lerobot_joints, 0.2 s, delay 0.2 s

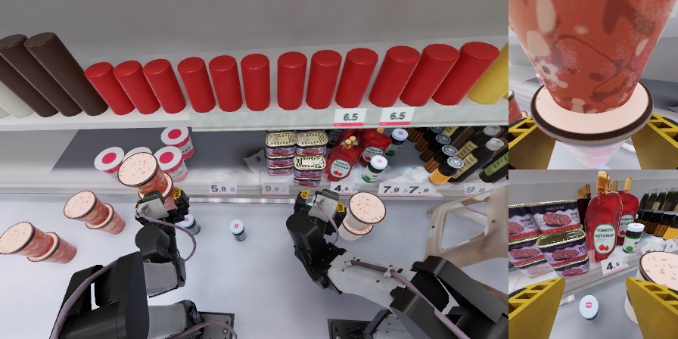R joints 42 88 24 37 60 26, 330 -125 98, 91 -34 -23, -36 -93 -5, 79. L joints 21 87 7 79 1 -1, 324 352 127, 94 34 -1, 34 -94 1, 81. Camera 26 9 700, 56 10 -82, 5 -100 -8
{"right_j1.pos": 42.0, "right_j2.pos": 88.2, "right_j3.pos": 24.5, "right_j4.pos": 37.3, "right_j5.pos": 59.9, "right_j6.pos": 25.9, "right_grip.pos": 84, "left_j1.pos": 21.0, "left_j2.pos": 86.6, "left_j3.pos": 6.6, "left_j4.pos": 78.9, "left_j5.pos": 0.8, "left_j6.pos": -0.8, "left_grip.pos": 86}

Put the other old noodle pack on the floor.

{"right_j1.pos": 13.8, "right_j2.pos": 71.4, "right_j3.pos": 23.8, "right_j4.pos": 31.7, "right_j5.pos": 29.0, "right_j6.pos": 6.7, "right_grip.pos": 74, "left_j1.pos": 52.4, "left_j2.pos": 97.4, "left_j3.pos": 11.5, "left_j4.pos": 82.3, "left_j5.pos": 27.0, "left_j6.pos": 1.1, "left_grip.pos": 80}
